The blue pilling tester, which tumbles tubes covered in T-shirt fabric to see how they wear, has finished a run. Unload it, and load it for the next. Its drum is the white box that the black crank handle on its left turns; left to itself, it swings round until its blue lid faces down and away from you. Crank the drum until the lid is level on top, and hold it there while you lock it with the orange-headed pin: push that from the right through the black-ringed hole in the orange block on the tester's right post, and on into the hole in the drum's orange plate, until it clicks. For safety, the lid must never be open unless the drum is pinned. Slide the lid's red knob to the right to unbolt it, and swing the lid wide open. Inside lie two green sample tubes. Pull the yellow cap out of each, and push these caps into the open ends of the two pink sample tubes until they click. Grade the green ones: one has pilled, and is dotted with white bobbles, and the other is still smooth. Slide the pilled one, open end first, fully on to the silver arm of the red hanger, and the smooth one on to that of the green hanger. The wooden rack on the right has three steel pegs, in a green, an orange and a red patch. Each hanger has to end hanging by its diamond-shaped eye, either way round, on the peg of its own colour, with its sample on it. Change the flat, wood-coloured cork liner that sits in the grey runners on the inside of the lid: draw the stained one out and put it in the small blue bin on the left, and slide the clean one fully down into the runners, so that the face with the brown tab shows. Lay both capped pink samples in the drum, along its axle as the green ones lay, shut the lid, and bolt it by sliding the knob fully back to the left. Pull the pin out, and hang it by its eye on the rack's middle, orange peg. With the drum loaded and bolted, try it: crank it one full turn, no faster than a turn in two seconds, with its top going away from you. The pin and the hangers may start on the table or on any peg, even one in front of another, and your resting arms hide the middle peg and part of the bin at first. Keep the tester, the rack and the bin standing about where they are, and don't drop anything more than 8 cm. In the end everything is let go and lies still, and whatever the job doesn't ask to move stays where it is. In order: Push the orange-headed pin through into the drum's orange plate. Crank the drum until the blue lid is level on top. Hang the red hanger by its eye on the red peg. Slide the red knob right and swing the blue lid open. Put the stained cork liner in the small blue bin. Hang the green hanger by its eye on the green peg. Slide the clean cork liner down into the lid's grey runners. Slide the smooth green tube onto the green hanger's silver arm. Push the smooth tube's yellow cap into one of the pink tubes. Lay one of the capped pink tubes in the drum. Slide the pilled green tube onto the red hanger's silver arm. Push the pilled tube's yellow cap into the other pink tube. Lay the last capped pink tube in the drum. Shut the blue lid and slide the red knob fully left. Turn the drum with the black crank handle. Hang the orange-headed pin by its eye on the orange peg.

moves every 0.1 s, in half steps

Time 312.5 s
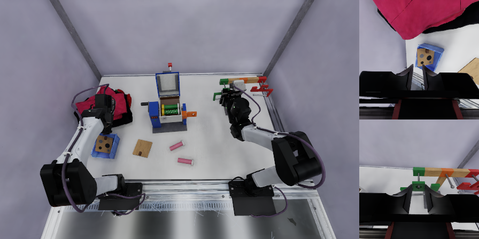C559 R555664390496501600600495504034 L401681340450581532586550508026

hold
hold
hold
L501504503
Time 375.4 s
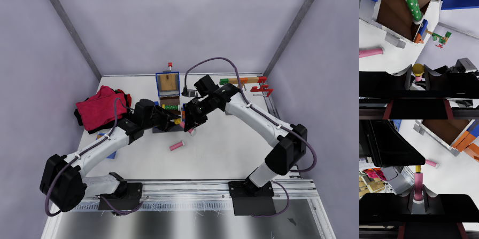C559 R504665333437577497565555553023 L495667348561557555531419550034

L516500485501508498490
L511500490
L508500493
L505500494
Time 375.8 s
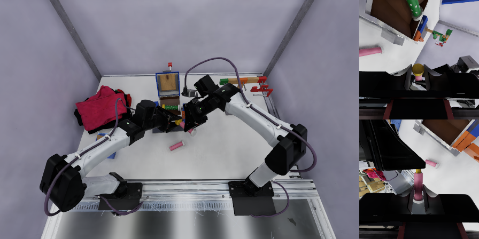C559 R504665333437577497565555553023 L496667347562557554531419549034

L503500495
L503500495
L503500495
L503500495
L503500495
L504500495
L504500495
L503500495
L503500495
L502500496
L502500496
L502500496
hold
R486492525510500507490 L516492479497508497490
R474484547521502512490 L532484460493512490490
R470482555525504514490 L546476444492518488490
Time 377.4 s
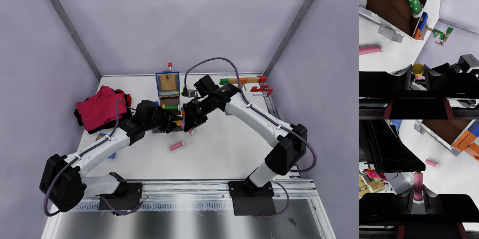C559 R504665333436577497564555553023 L497667345563556553532419549034

R465480561528504515490 L552472436493520486490
R468482560526504514490 L543476445492518488490
R465480561528504515490 L541476449493520486490
R464480563527504517490 L539474450493520486490
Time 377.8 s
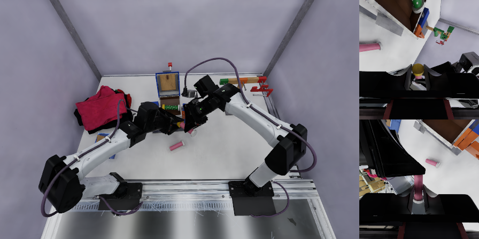C559 R504665332437577496564555553023 L498667344562557554531419550034

R464478563529504518490 L538474451495522487490
R464478563529504518490 L538474451495522487490
R470484550523502513490 L530478463496516489490
R477488540517502510490 L524482472497510492490
R481490531514502509490 L519486478498506495490
R486492526511502505490 L514488484500502496490
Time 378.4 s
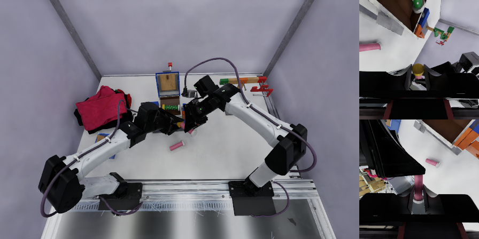C559 R504665332437577496565555553023 L498667344562557554531419550034

R488494521509502504490 L510490487499500497490
R487494523509502504490 L510490487
R489496519509502504490 L508492493499500497490
R493496515507500503490 L503494497499498497490
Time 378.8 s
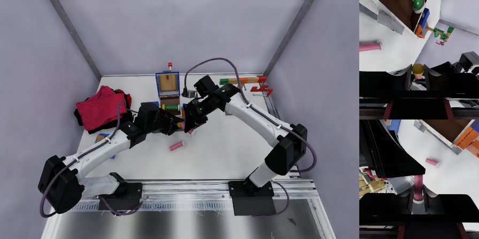C559 R505665332437578495565555553023 L498667344561557555531419550034

R495498511504500502490 L499496502498494499490
R497498505 L497498505500492500490
R497498505 L497498507500492500490
R497498505 L497498507500492500490
R497498505 L497498505500492500490
R497500505 L497498507500492500490
R497498505 L497498507500492500490
R497498505 L497496507500494500490
R497496505 L497496507500494500490
R498496504 L497496505
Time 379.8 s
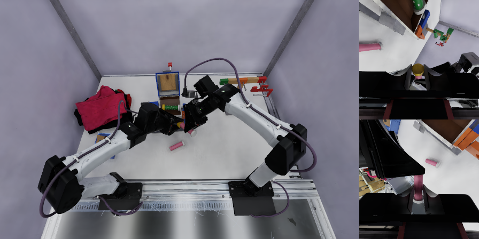C559 R504665332437577496565555553023 L498667344560557556530419551034

R499496502 L498496504
hold
hold
hold
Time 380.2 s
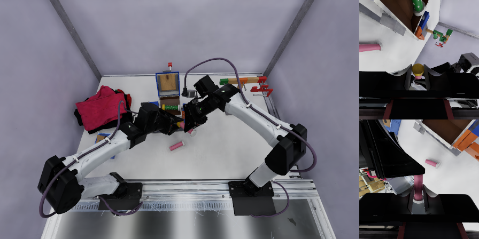C559 R504665332437577497564555553023 L498667344559557556530419551034

hold
L500500500500500500522
L501500498500500500522
L501500498500500500521
R503500495
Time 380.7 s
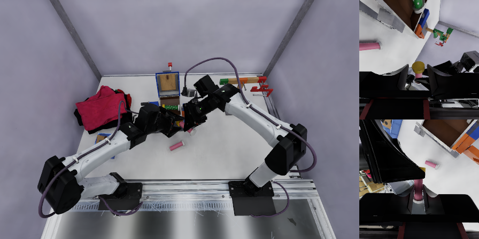C559 R504665333436577498564555554023 L499667343560557556530419551054

R488486530528468496490 L471494478496500505500
R473474567562436495490 L448486451490502508500
R452468603583420497490 L427468440503510512500
R437476623592414496490 L417468435515518520500
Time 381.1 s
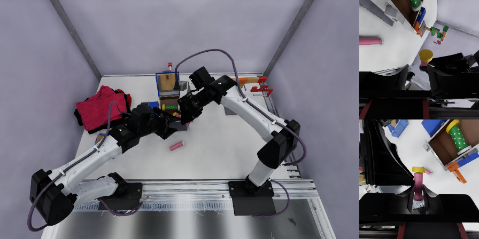C559 R499659342435576502546538580023 L492660338560555558529417548055

R434498628593418494490 L400504445539536544500
R431516629592420492490 L390530451561550563500
R427534620586428491490 L375552464571550575500
R418540621583436497490 L375566464573550580500
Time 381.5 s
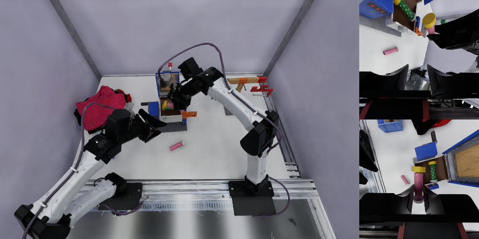C559 R490661361434574511513498599023 L476657331558550564553417517055

R438562586557454496490 L378556474565536574500
R463580551534468494490 L381542487558520566500
R481564522516482494490 L418536495537512548500
R490550508506490496490 L457534498518512533500
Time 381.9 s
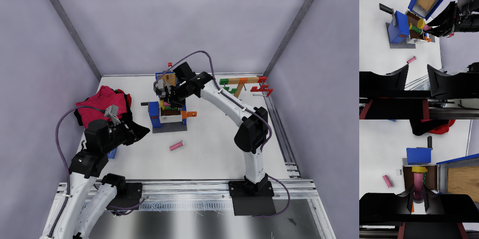C559 R486670369434574514497480598023 L459658329549543576573433490055

R489526506503494499490 L490536498502514519500
R489516506 L496536498495510511500
R490516502 L497532501494506508500
R491518500 L496530505493502506500
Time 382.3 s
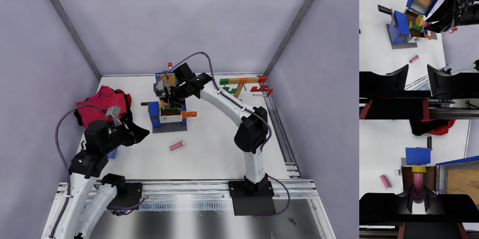C559 R485670370433573514496477597023 L459660328551544574576437485055

R492518498 L496524505493500506500
R494518499 L496516505
R495516497 L497504501
R497508497
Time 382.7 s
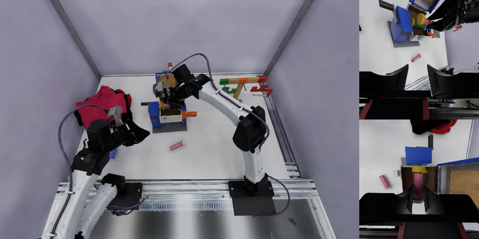C559 R484673370434574513495478598023 L459662329550547572577438487055

hold
R499494497
R499494497
R499494497
R501494498
R501494498
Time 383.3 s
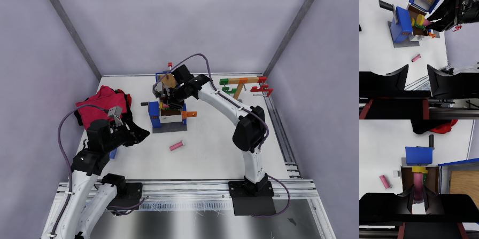C559 R484673370434574513495479598023 L458662329550547573577438486055

R501494498
R501494498
R501494498
R500496500
R500496500
R500496500
R500496500
R500496500
R500496500
R501508498499500497490
R501518498495500496490
R501520498
R501528498494500495490
R501534498494500495490
R501538498493500492490
R501538498493500492490
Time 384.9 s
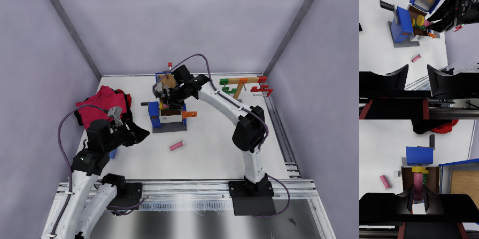C559 R484674369434574512495480598023 L458662329550547573578438487055

R501542498493500492490
R501542498493500492490
R501542498493500492490
R501542498493500492490
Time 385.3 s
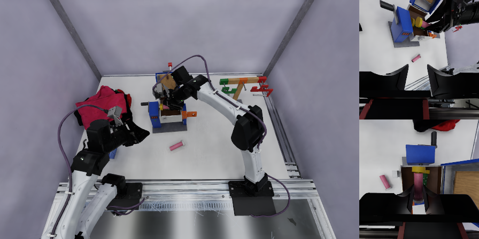C559 R484676369435575511495481598023 L458662329550547573578438487055

R501538498493500492490
R501532498494500495490
R501526498495500496490
R501522498
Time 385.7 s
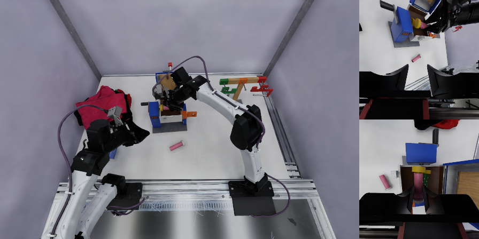C559 R484678369436576510494482598023 L458662329550547573578438487055

R501522498
R501522498
R501520498
R502514496
R502508496
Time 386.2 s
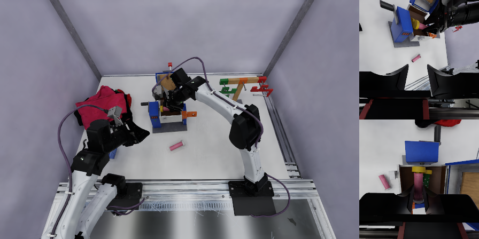C559 R484680369437577509494484598023 L458662329550547573578438487055

R502504496
R502504496
hold
hold
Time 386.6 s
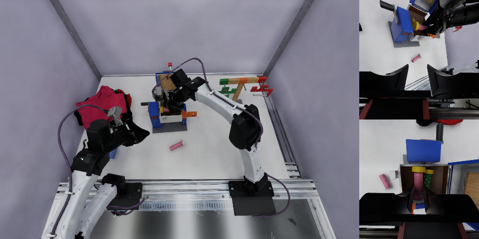C559 R484681369438578508494485599023 L458662329550547573578438487055

R501496503
R501494503
R499494502
R499494502
R499494502
R499494502
R501494503
R501494503
R501494503
R501494503
R501496503
R500496500
R500496500500500500514
R502496501500500500509
R503478499498500499508
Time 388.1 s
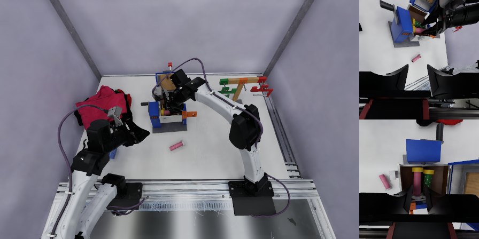C559 R484681369437578508494485599032 L458662329550547573578438487055

R504458495
R506446507503506497500
R508446517509510495500
R504472539520522496500
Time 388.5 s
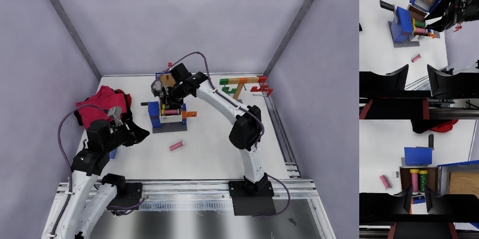C559 R484672371436576513496480598031 L458662329550547573578438487055

R497488558530530496500
R501526545525526494500
R506548525515520491500
R508532512509512495500
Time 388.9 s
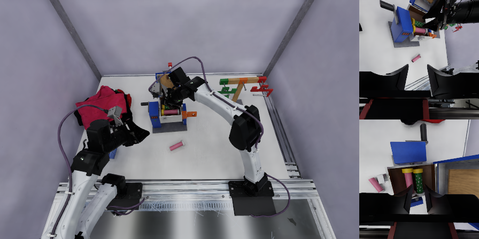C559 R484679375441578524503473596031 L458662329550547573578438487055

R504506511509510500500
R499484513510506502500
R500482509507506503500
R502484505505504503500
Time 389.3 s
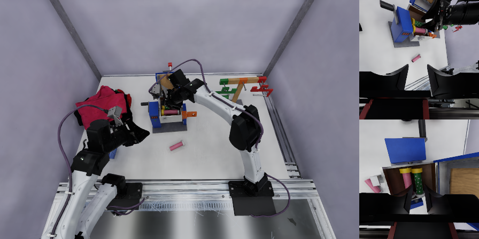C559 R484680376442577526505471596031 L458662329550547573578438487055

R501484503504504502500
R502488501
R503492499
hold
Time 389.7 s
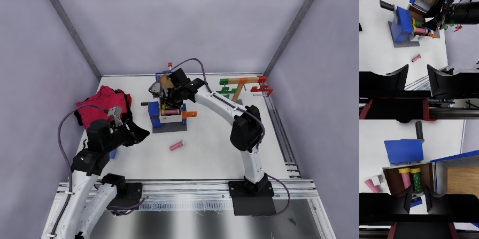C559 R484678377442576529507469595031 L458662329550547573578438487055

hold
R501504498
R501504498
R500504500
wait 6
R501498503505490494500
R501492507512480488500
R501498507511480485500
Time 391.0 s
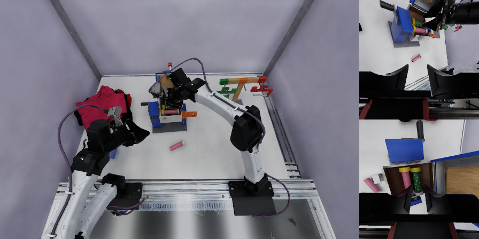C559 R485677377442576528503467594031 L458662329550547573578438487055

R498506508510482487500
R500526504505488489500
R501544503501490487500
R501544503499492488500
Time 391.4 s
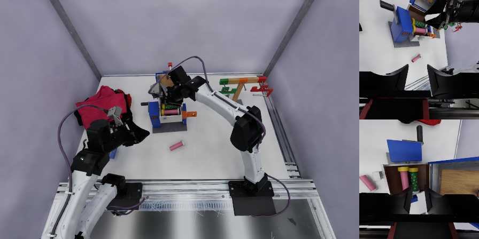C559 R485674378442576529498463593031 L458662329550547573578438487055

R502544501499494488500
R502544501496496489500
R502544501495496491500
R502544501495496491500
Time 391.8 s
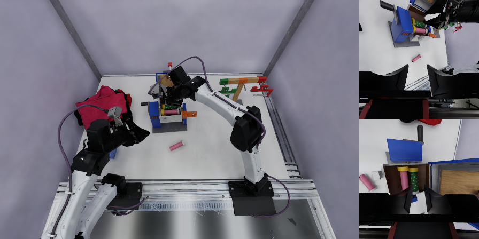C559 R485675378442576529496462592031 L458662329550547573578438487055

R502544501495498491500
R503540499495498491500
R503528499496498494500
R503510497
